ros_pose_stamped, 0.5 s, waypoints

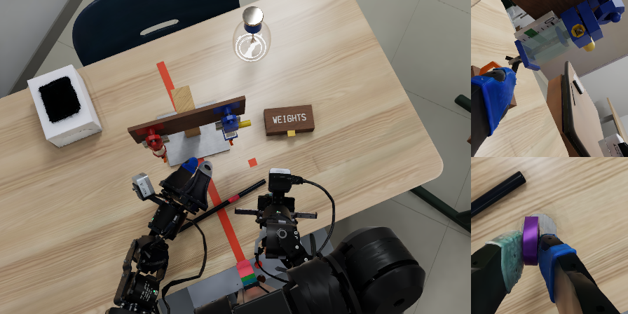R 185 -119 82, 47 -22 -86, -44 -90 -1, 6. L 288 3 217, 62 -78 8, -44 -26 86, 69. Camera 76 21 1105, 21 -9 -97, -39 -92 0
right_pose: {position: {x: 0.1846, y: -0.1193, z: 0.0822}, orientation: {x: 0.938, y: -0.218, z: 0.262, w: 0.058}}
right_gripper: {position: 0.0064}
left_pose: {position: {x: 0.2879, y: 0.0030, z: 0.2169}, orientation: {x: 0.678, y: 0.048, z: 0.413, w: 0.606}}
left_gripper: {position: 0.0693}

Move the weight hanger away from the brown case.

right_pose: {position: {x: 0.1834, y: -0.1193, z: 0.0766}, orientation: {x: 0.936, y: -0.219, z: 0.270, w: 0.064}}
right_gripper: {position: 0.0000}
left_pose: {position: {x: 0.2881, y: 0.0030, z: 0.2170}, orientation: {x: 0.678, y: 0.045, z: 0.411, w: 0.607}}
left_gripper: {position: 0.0703}
